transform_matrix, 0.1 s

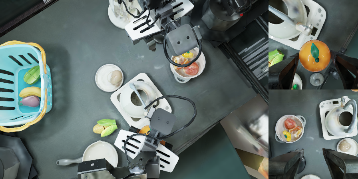R -9 -162 214, -31 2 -95, 11 99 -1, 35. L -195 2 133, 13 -31 -94, -87 -49 4, 59. Camera -125 3 703, 11 -8 -99, -58 -82 0
right matrix: -0.944 0.108 -0.311 -0.009 0.108 0.994 0.020 -0.162 0.312 -0.015 -0.950 0.214; gripper: 0.035
left matrix: 0.475 -0.870 0.134 -0.195 -0.814 -0.492 -0.310 0.002 0.335 0.038 -0.941 0.133; gripper: 0.059

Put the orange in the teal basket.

right matrix: -0.944 0.109 -0.312 -0.009 0.108 0.994 0.021 -0.162 0.312 -0.014 -0.950 0.215
left matrix: 0.470 -0.873 0.131 -0.172 -0.814 -0.486 -0.319 0.017 0.342 0.043 -0.939 0.150; gripper: 0.018
